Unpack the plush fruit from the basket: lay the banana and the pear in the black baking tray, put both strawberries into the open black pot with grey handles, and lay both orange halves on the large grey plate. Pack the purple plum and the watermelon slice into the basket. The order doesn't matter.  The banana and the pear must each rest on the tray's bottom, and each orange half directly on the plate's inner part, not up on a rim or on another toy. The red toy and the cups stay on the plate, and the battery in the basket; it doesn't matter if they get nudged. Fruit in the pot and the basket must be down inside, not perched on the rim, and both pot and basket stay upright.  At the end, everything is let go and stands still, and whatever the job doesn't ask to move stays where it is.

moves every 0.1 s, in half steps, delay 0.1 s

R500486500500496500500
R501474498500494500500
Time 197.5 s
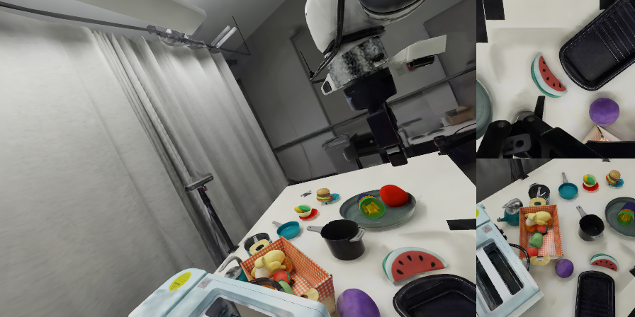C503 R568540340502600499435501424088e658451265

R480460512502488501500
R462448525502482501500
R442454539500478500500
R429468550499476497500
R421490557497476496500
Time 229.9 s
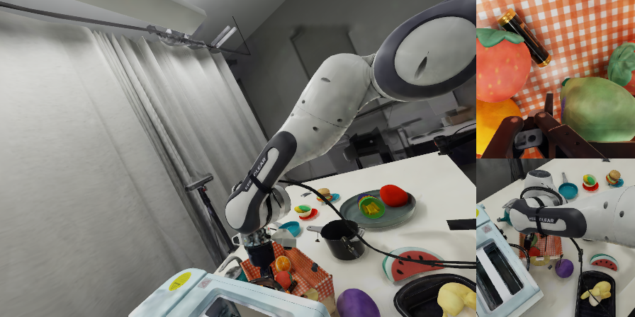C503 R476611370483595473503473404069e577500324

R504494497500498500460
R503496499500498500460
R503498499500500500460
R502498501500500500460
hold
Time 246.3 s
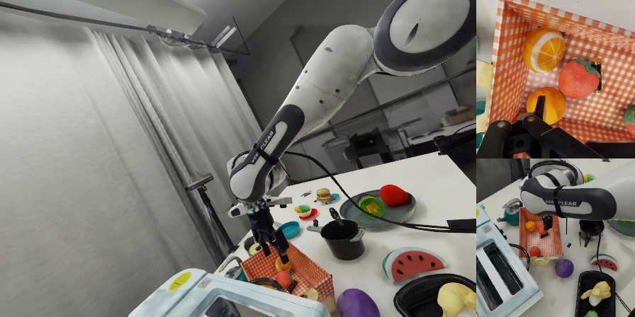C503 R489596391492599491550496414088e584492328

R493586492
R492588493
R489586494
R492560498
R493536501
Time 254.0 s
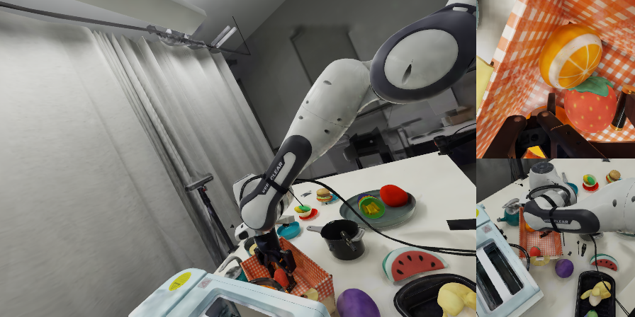C503 R486612394492600496569503428070e580502330

hold
hold
hold
hold
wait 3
R504500497499500497460
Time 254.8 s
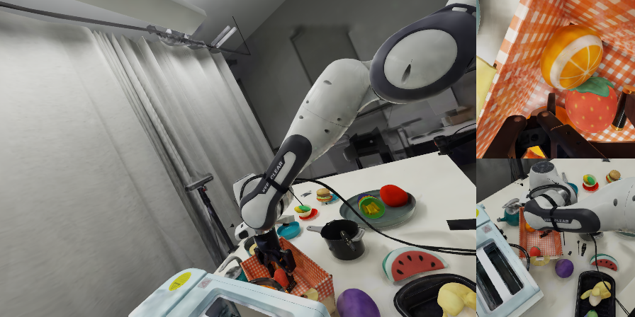C503 R486611394492600496569503427070e581502330

R504500497499500497460
R504500497499502497460
R505502496499502497460
R505502496499502497460
R502502496499502497461
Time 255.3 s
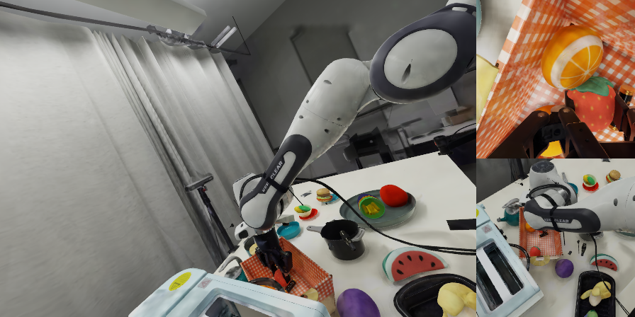C503 R486611394492600496569502428040e581501330

R502500496498502499461
R501500498500502500461
hold
hold
hold
hold
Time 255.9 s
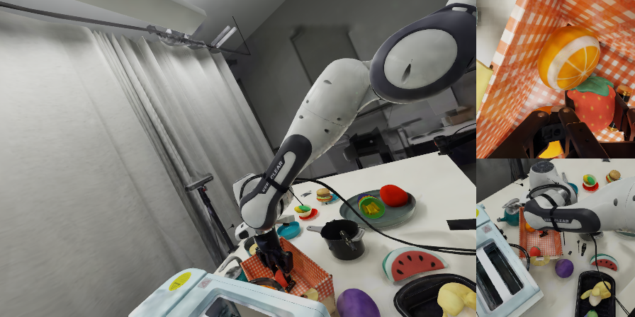C503 R486612394493600496569502427040e581501330

hold
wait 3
R504492497
R510486494
R515462492
R519440490
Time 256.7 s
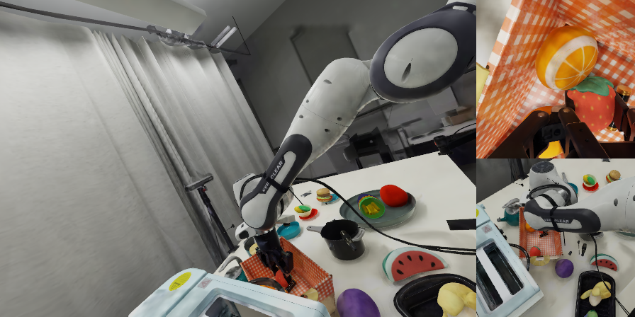C503 R486611393493600495568501427040e581500330

R519416494500500500490
R520400497501498498490
R530396498502496496490
R540398497503496495490
R557406499504494493490
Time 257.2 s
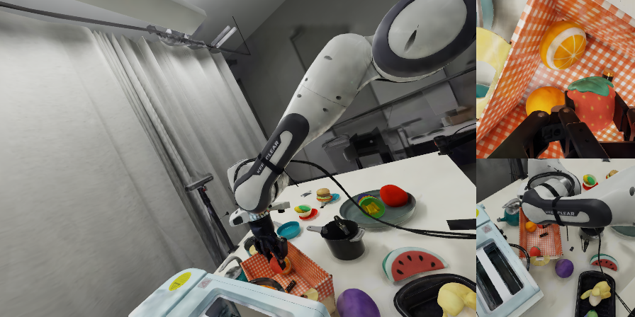C503 R487597393492600497569503427040e584492328

R571414500503492490490
R580426500503490490490
R586434501503490490490
R585448503504488493490
R585456503504488493490
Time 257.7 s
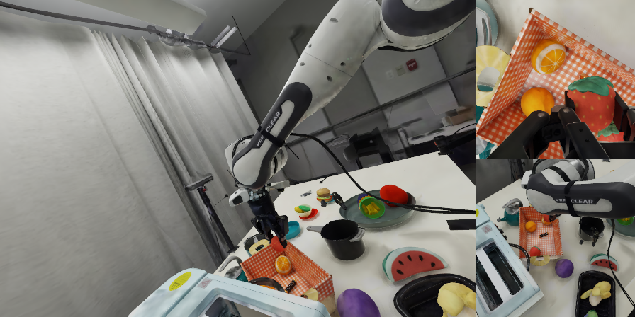C503 R498583394496600500570503429039e590480324

R585466503504488493490
R584470505504488493490
R586476506506488494490
R587480508506488494490
R593486509506486497490
